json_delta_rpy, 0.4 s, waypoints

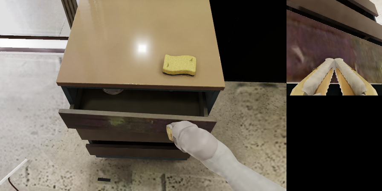R 572 -169 103, 59 32 -74, -47 88 0, 0. Camera 179 -76 924, 55 2 -84, 3 -100 0

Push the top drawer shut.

{"arm": {"position": {"x": 25.2, "y": -0.6, "z": -0.1}, "rotation": {"roll": -0.1, "pitch": 0.0, "yaw": -0.2}}}
